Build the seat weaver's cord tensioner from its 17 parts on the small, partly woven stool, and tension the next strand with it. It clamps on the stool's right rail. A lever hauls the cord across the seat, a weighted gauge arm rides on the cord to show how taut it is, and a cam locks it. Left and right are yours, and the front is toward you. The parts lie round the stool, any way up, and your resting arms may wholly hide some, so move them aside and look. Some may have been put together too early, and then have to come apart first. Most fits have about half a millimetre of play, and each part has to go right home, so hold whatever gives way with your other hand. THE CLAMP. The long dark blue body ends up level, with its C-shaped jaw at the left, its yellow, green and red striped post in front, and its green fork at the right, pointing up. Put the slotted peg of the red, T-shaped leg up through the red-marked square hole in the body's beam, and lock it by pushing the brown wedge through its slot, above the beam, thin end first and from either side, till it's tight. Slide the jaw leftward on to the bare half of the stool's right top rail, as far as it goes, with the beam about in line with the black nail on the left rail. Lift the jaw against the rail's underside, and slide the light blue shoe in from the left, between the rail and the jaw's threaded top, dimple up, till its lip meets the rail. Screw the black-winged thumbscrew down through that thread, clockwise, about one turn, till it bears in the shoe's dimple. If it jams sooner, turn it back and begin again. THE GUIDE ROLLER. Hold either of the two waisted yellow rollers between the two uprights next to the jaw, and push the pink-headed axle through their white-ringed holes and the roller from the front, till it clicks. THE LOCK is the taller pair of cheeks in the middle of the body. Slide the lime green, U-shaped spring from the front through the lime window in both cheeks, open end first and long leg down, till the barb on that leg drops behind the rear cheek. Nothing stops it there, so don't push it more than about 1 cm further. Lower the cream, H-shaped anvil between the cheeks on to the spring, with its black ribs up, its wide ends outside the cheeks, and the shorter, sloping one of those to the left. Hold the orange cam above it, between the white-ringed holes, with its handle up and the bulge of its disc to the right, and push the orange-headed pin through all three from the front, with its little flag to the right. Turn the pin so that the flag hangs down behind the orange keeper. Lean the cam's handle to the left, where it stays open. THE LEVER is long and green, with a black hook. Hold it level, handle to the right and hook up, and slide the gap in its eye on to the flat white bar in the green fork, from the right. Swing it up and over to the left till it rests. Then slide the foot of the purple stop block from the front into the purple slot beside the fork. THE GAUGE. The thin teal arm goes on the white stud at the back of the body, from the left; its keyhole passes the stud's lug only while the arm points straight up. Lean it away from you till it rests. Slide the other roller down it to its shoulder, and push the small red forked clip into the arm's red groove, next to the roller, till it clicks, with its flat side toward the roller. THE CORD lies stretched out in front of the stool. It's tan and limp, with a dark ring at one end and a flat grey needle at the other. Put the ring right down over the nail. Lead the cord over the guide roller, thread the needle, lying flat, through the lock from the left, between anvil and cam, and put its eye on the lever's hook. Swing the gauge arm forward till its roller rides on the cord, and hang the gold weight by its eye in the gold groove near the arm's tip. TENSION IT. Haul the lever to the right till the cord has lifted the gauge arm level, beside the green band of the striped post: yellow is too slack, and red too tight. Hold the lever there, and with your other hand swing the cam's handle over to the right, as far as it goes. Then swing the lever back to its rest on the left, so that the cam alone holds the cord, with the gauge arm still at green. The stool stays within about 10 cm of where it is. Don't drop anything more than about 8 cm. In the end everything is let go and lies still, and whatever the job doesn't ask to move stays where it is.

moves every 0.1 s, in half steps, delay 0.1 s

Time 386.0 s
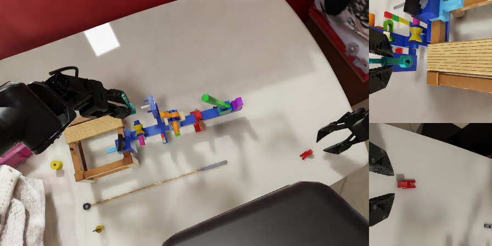C576 R611725288459586471443500582031e638605260 L460693312548586515467502594016e402594233

L505516504
L505514504501504503490
L503512503
L506506502
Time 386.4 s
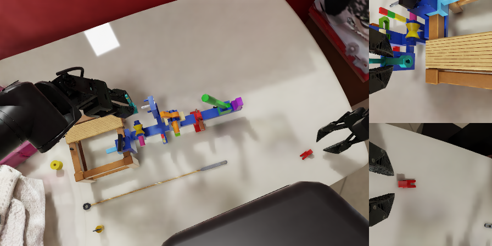C576 R611725288459587471443500582031e637605260 L461696313547587515469501595016e404595235

L510504502
L508502501
hold
hold
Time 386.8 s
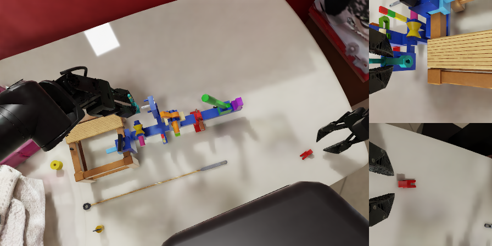C576 R611725288459587471443500582031e637605260 L462696313547587515469501595016e405595236

hold
L504500501501502498490
L509500504503504499490
L513502505
L516500504
